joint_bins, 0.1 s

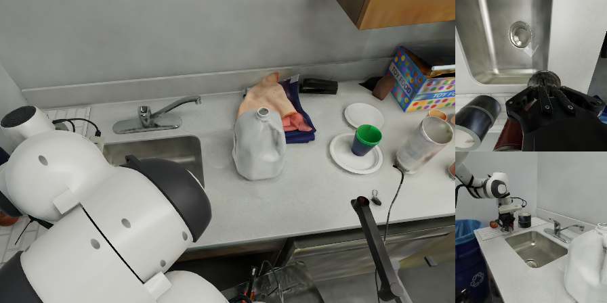R joints 26 16 0 -116 0 133 -52, 538 258 59, 1 1 -100, -98 21 -1, 11. Camera 15 -5 824, 56 -19 -80, -33 -94 0

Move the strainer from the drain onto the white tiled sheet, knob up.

133 129 131 131 127 126 137 0
